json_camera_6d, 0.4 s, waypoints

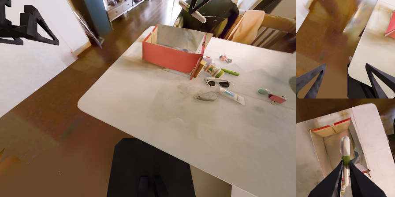R 176 -352 347, -34 19 92, 64 -67 37, 16. L -309 -160 242, -1 -1 100, 100 0 1, 99. Base. Camera 328, 1 -50 -87
{"right": {"position": [0.176, -0.352, 0.347], "rotation": [-0.686, -0.720, -0.101, 0.645, -0.666, 0.374], "gripper": 0.016}, "left": {"position": [-0.309, -0.160, 0.242], "rotation": [-0.004, -1.000, -0.014, 1.000, -0.004, 0.010], "gripper": 0.099}, "base": [0.000, 0.000, 0.000]}

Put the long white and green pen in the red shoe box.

{"right": {"position": [0.165, -0.298, 0.450], "rotation": [-0.829, -0.555, 0.060, 0.526, -0.741, 0.417], "gripper": 0.000}, "left": {"position": [-0.309, -0.160, 0.242], "rotation": [-0.004, -1.000, -0.014, 1.000, -0.004, 0.010], "gripper": 0.099}, "base": [0.000, 0.000, 0.000]}
